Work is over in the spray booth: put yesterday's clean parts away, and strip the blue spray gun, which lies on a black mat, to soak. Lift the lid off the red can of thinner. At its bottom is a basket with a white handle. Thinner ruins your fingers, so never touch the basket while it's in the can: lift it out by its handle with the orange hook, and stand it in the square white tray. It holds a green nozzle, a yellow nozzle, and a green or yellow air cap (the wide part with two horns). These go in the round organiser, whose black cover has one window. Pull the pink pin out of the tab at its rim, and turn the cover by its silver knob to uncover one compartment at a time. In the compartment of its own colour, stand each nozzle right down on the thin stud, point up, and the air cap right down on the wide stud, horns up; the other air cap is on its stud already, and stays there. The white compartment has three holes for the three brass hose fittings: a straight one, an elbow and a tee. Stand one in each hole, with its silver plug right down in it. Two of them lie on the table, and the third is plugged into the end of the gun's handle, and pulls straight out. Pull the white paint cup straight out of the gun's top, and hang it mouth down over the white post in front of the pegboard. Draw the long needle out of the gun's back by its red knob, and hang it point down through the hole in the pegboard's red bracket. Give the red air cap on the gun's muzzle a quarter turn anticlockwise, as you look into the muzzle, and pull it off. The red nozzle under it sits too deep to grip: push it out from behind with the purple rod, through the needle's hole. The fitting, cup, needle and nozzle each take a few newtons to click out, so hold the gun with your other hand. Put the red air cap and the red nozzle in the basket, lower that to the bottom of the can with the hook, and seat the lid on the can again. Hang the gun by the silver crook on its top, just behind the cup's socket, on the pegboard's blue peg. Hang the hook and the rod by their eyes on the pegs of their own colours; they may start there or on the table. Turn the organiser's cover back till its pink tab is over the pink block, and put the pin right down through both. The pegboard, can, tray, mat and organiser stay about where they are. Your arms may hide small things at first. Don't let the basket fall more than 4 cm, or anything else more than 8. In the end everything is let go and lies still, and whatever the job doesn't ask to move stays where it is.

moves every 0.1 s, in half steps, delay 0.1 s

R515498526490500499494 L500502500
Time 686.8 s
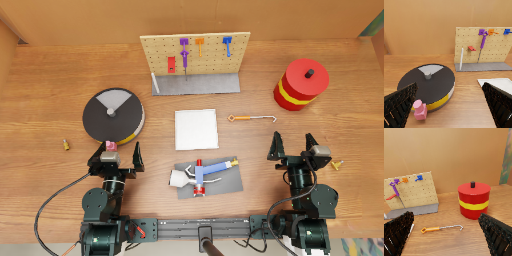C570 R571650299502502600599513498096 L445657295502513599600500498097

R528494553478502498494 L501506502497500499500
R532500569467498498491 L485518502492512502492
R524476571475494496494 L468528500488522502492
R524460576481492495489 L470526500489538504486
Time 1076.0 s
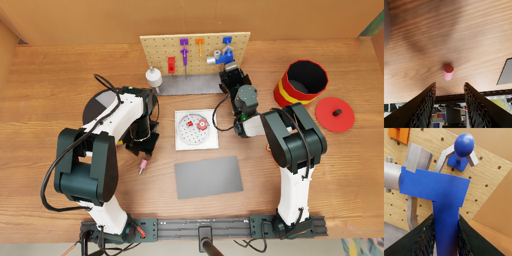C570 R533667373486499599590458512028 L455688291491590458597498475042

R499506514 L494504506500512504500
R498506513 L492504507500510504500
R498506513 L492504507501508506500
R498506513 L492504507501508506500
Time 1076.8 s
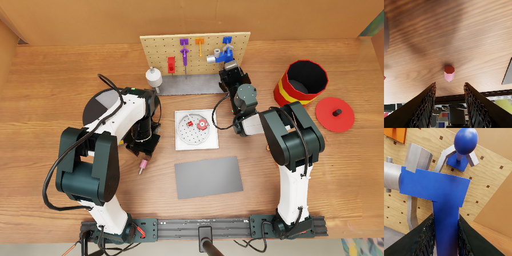C570 R533667374487498599590458511028 L455689291488590458595499470042

R500504500
R500504500
R500504500
R500504500
R500504500
hold
R500504500
R499504498
R500504500
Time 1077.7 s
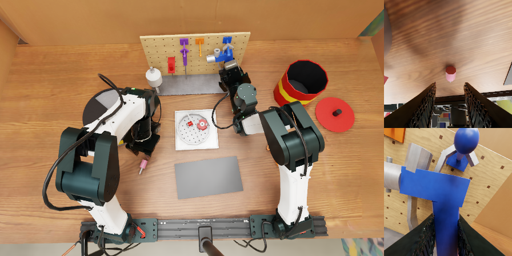C570 R533667375487498599590458511028 L454689291487590459595500469042

R499504498500500500519
R499504498500500500519
R500504500500500500516
hold
R500492500
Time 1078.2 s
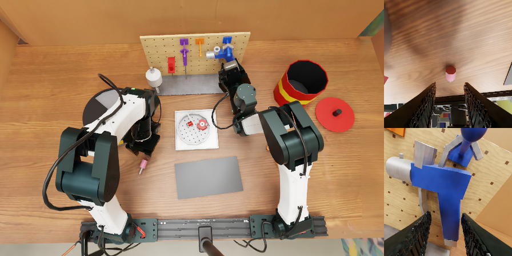C570 R533669375487499599590458512045 L454689291487590459595500469042

R499492498
R500492500
R500494500
R500494500
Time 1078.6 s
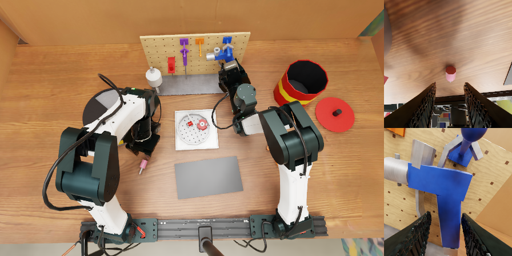C570 R533669375487499599590458511045 L454689291487590459595500469042

R500494500
R501490493
R500486484
R500488463
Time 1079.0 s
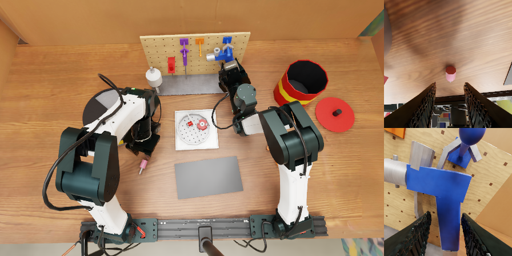C570 R533669375487498599590458511045 L454689291487590459595500469042

R503490443500498500500
R507484430
R504474425
R515482429488502500500
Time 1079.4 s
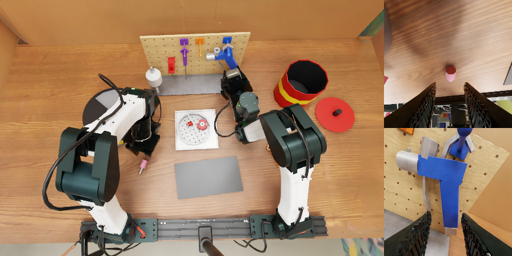C570 R535671367486500599590458512045 L454689291487590459595500469042

R527496434470506496500
R533494440467510498500
R535482444471510502500
R538490445469512501500
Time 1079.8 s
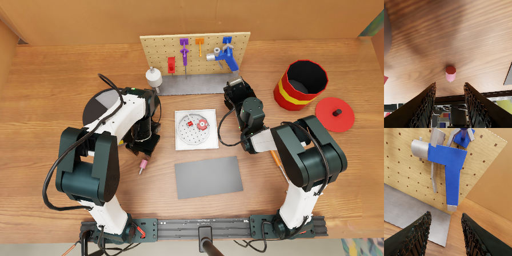C570 R538673357487519597588456520045 L454689291487590459595500469042

R540498441464512502500
R535484448467512502500
R536470457471512505500
R537472456472514504500
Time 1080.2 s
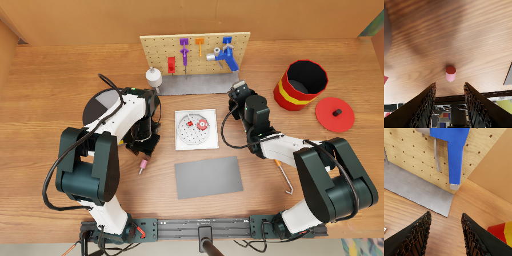C570 R542676347491543590587460529045 L454689291487590459595500469042

R537474459471514502500
R533474461471514502500
R534472463471514502500
R534474463471512502500
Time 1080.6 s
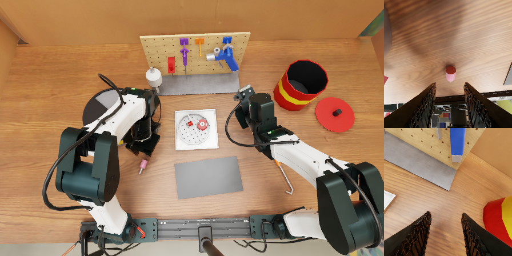C570 R548679336497566575587465534045 L454689291487590459595500469042

R532474464470512503500
R530480463470512503500
R527484462470510503500
R526488460467510502495
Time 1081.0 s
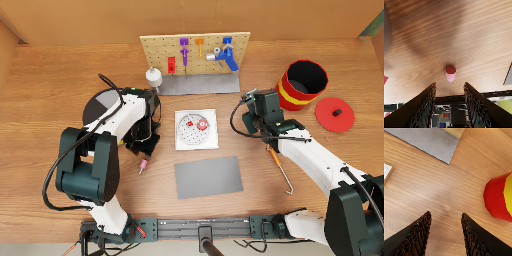C570 R554681327504583555588471538045 L454689291487590459595500469042

R527492458466510501495
R526496460466510501500
R526508456461510499500
R526516453458510498500
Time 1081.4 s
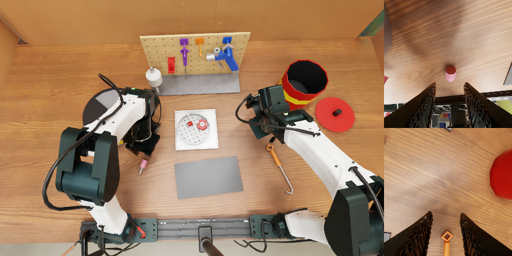C570 R559682318508594533589478540041 L454689291487590459595500469042

R526516453458510498500
R529512454458510498500
R529508454460510497500
R527508458462508498500 L497516490500500500495
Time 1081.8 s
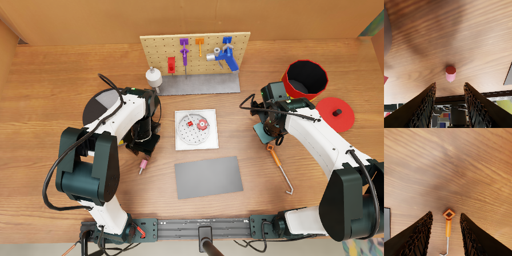C570 R564685308511599505591487540041 L454689291487590459595500469042

R523506460465506499500 L496532481500500500495
R516502475477504499500 L494530473
R513502479481502499500 L493524467492500502500
R512500477481502499500 L494520473
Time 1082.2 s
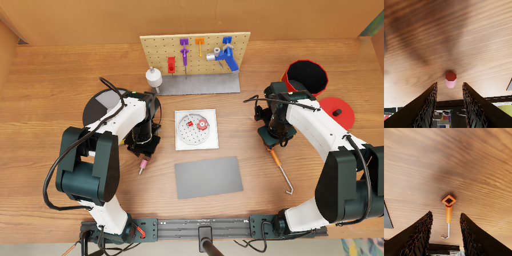C570 R568687302513598486592493538041 L454693291487591460595500469038

R515502473478502498500 L495522475
R515502478481502499500 L495520475
R511500487488502500500 L494516478
R509498488490502499500 L494516476494500501494
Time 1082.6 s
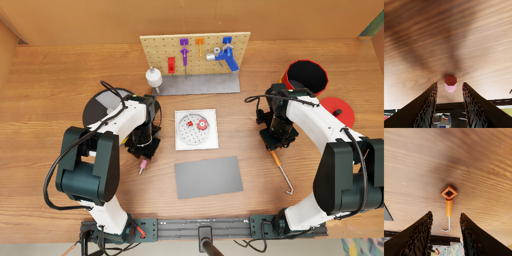C570 R570688298513596476593497537041 L454695290487591461595500469037

R508498486487500498500 L494520476494498501494
R512500484486500499500 L493522474494498501500
R514502483486502499500 L493522474494498501500
R511500487487500498500 L493520474494500501500
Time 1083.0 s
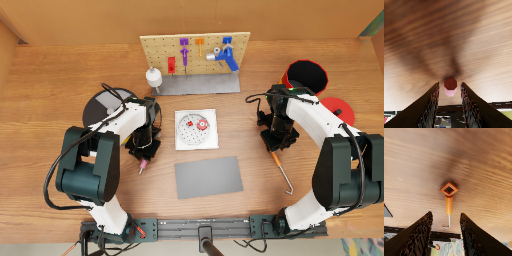C570 R571689296513594470593499537041 L454697289487591461595500469032

R507496492492500498500 L494514476494500501500
R505494497 L494510478492500502500
R505494497 L495508482494500501500
R504494495 L495508482494500501500
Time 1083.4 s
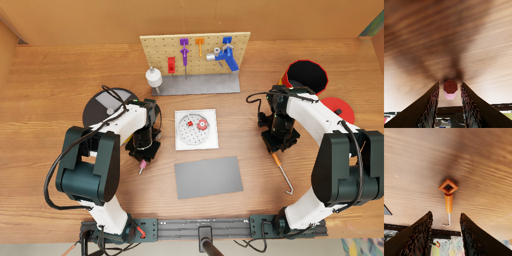C570 R571689295513593467593500536041 L454698288487591461595500469032

R504496495 L495508482494500501500
R503496498 L496506484
R504498500 L497504490
L498504497
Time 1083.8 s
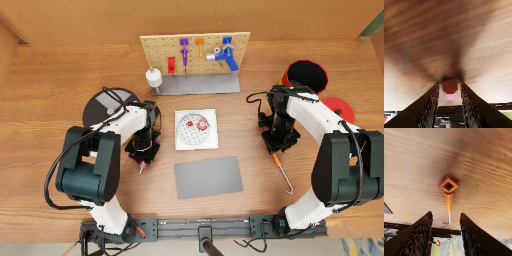C570 R572688294513593466593500536041 L453699286487590459595500469032

hold
hold
hold
hold
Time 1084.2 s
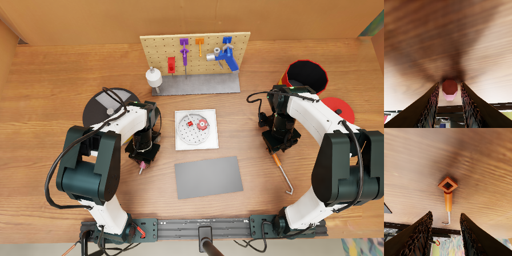C570 R572688294513593466593500536041 L453699286487590459595500469032

hold
L500500500500498500468
L500500500500498500468
L500500500500498500483
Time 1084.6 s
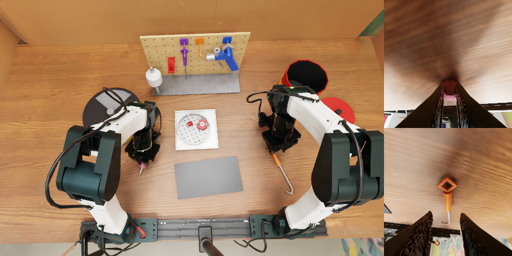C570 R572688294514593466593500536041 L453699286487590459595500469018

L500500500500500500483
L500500500500500500483
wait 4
L502488515506500499490
L504476528512500498490
L506462527512500498490
L505446525512500498490
L505430525514500497490
L506422527517500497490
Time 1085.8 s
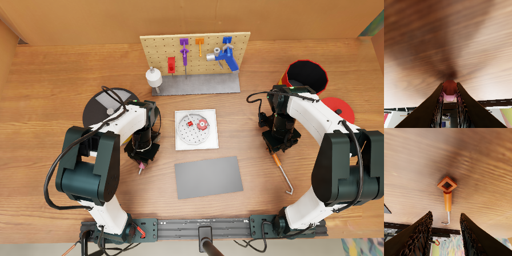C570 R572688294514593466593500536041 L453696285487589457595499469018

L495438524528500493490
L483456519541502491490
L476464514549502489490
L473464508546506488490
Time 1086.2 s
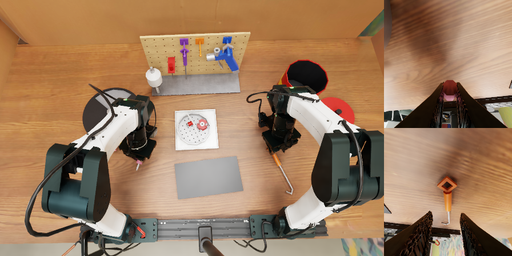C570 R572688294514593466593500536041 L452689288490595470596501470018

L473464513547508490490
L476466514547510490490
L476466511549510489490
L477466513549510489490
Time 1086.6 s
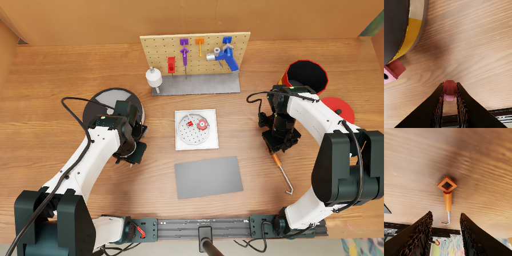C570 R572688294514593466593500536041 L447686290495600496595503470018

L479464512548512487490
L482464512548512487490
L484466512548514487490
L486466512549514486490
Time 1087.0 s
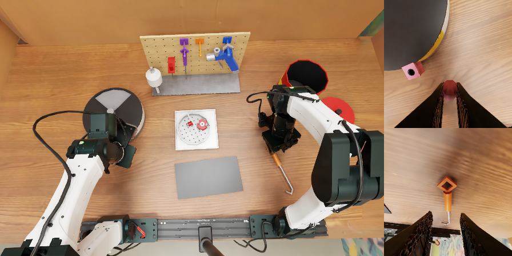C570 R572688294514593466593500536041 L441682293500597523595507471018

L487466514549516486490
L491466512549516486490
L493464513550518488490
L496464514552520487490
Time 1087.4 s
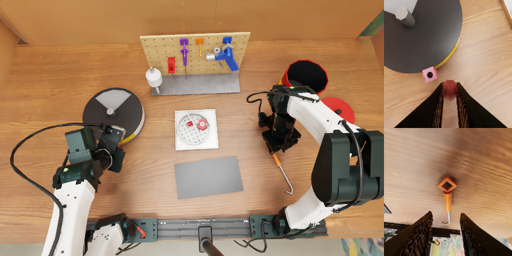C570 R572688294514593466593500536041 L435678295505587548596510472018

R500504491498500501500 L497464515552520487490
R499510482496500500500 L502464515552522487490
R504526475494500501491 L503462514551522485490
R507544468494500501491 L505460513551522485490
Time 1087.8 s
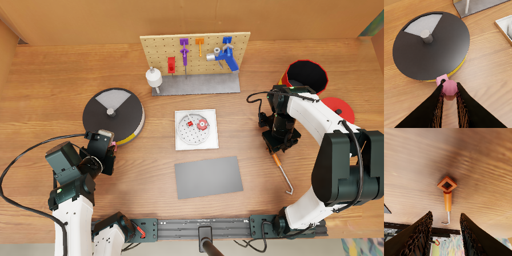C570 R572689294514593465593500536039 L430674297510571570596513473018

R509550467496500500492 L505466513550522483490
R507548468 L507472512549522482490
R507540471 L512488509538520478490
R506536474 L517500506526520476490
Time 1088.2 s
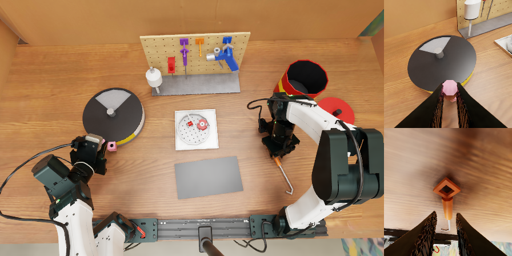C570 R573695291513593464593500536029 L425671300516550585595515473018

R503526477 L523500503517516481490
R503516485 L522500502507512484490
R502508492 L519502501504508486490
R503506496500498500500 L510504501501506490490
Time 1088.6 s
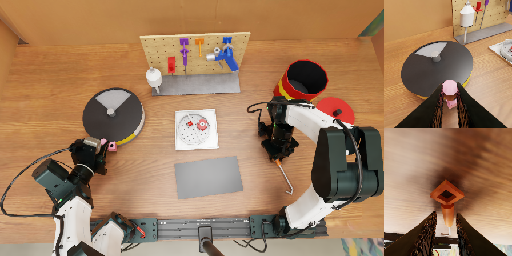C570 R574698289513592464593501536029 L426673301524543587595510469018

R502506503 L508506502500506491490
R503504505504500500500 L508506502500504491490
R502502508 L506504503501504493490
R501502506 L506496503503504496490
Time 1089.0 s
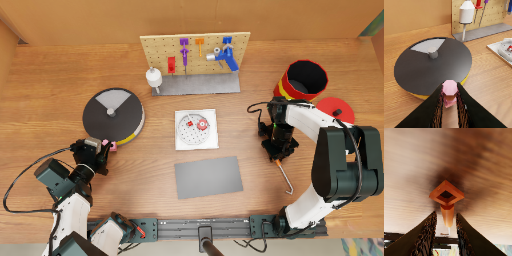C570 R574698289513592463593501536029 L427676301526544586595504469018

R501502506 L506494503503504496490
R501502506 L505490502503504498490
R501502506 L505490502503504498490
R501502506 L505490502
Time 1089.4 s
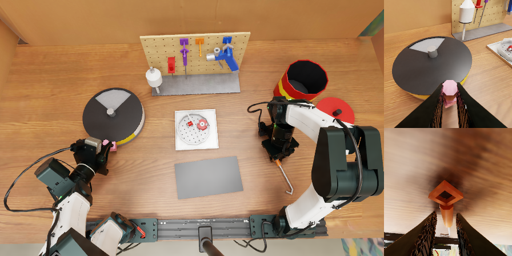C570 R574698289513592464593501536029 L427677301527544586595503468018

R500502504 L505490502
L505490502
L504490503
L502492503
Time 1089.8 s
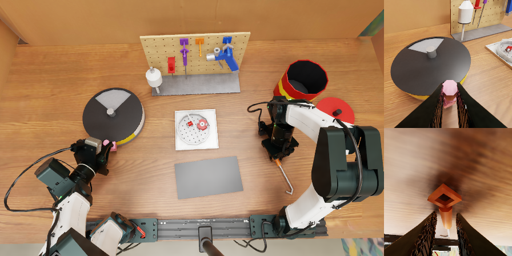C570 R574699290513593465593501536029 L427677301528544585595503468018

L499492503
L499492503
L497494504
L497494504
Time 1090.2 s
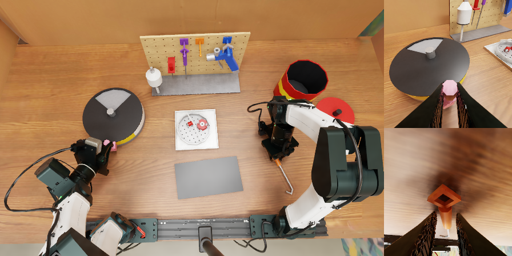C570 R574699290513593465593500536029 L428676301529543585594502467018

L497494504
L497494504
L497494504
L497496504
L497496502
L498496501
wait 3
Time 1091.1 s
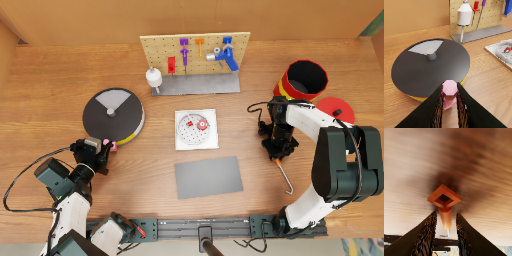C570 R574699290513593465593500536029 L427675301528543586594503467018

hold
R500500500500500500471
R500500500500500500471
R500500500500498500488
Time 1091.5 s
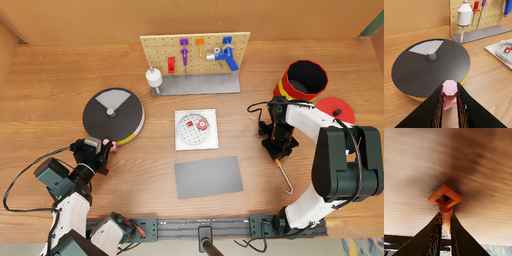C570 R574699290513593465593500536013 L427675301528543586594503467018

R499500498500500500488
R501500497500500500488
R501500497
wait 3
R498486513506498499490
R497474527513498499490
R499456526513498499490
R498442524512500500490
R498428522510500501490
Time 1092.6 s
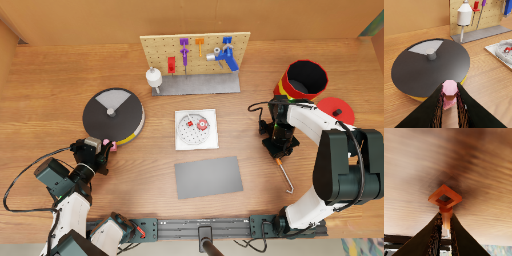C570 R574696291513593467593499536013 L428675301529543586594503467018

R499424523512500500490
R473434525522498506490
R448446527535498513490
R428446531542498518490
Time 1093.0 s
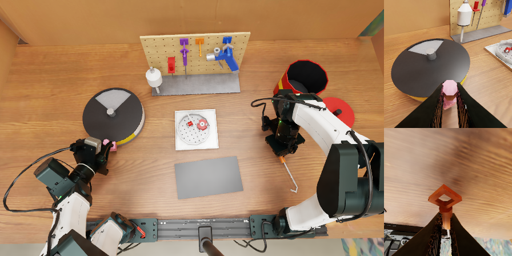C570 R573687292513595472593498537013 L428675301529543586594503467018

R418446530544502521490
R440464515528506517490
R445470512523506517490
R448472513523506517490
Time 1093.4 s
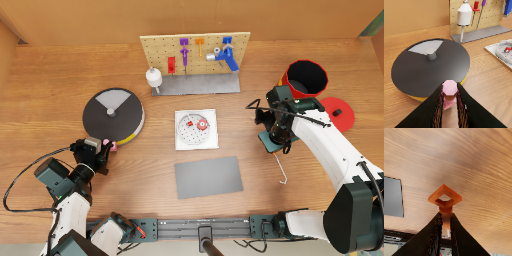C570 R564679297508599494592495539013 L428675301529543586594503467018

R431460520532506521490
R424450524540506523490
R420446524541506525490
R421446523540506523490
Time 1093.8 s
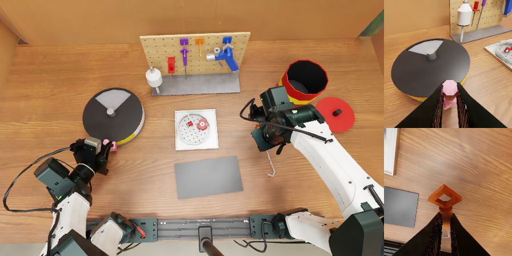C570 R555674301500599514592494539013 L428675301529543586594503467018

R425450521538506522490
R430454519535506522490
R436454517532508521490
R440454520533508518490
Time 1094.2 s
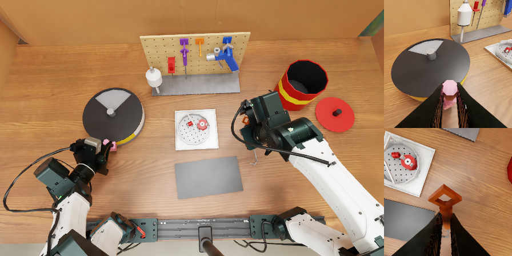C570 R543666306489592538592495538013 L428675301529543586594503467018

R439450523536508519490
R439448523539508520490
R439448523540508519490
R442448523539510517490
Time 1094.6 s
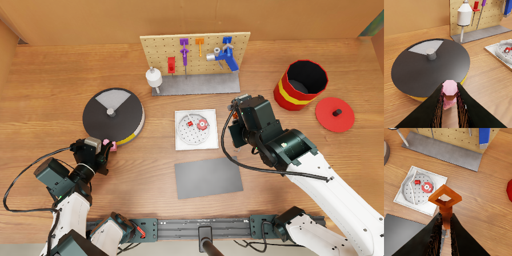C570 R531658311480579558592496538013 L428675301529543586594503467018

R446464523533510514490
R450478526529510511490
R451478527531510510490 L497506504
R450478526530510508490 L496510505
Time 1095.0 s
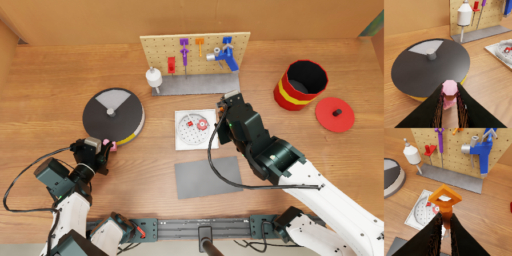C570 R520650316473561574593497536013 L428675301528543586594503467018

R470488517518508504490 L497510504
R476490514516508505490 L500514500495500496490
R475486516517506506490 L500514500
R468488513517504506490 L498516501
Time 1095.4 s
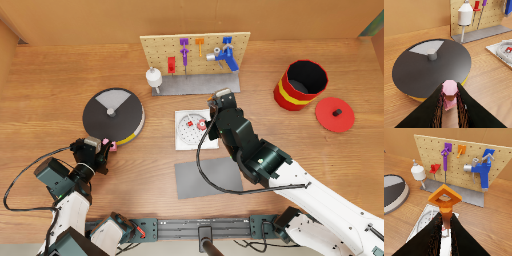C570 R513646320472548583594496534013 L427676302528543586594503467018

R474494510513504502490 L498514501
R482498508509504500490 L498512501
R488508507506504499490 L500512500498500497490
R490516506504502500490 L500512500
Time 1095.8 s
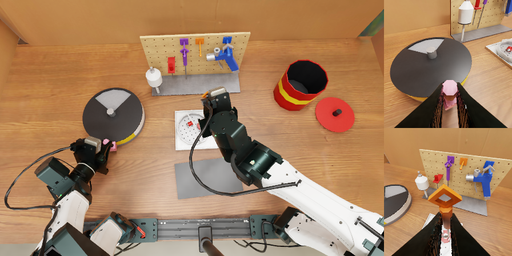C570 R510643322472540587595497532013 L427677302529543586594502467018

R489526504503502498490 L500514500
R489528504 L500514500495500496490
R488526502503500498490 L502514499495500496490
R490520503 L500512500
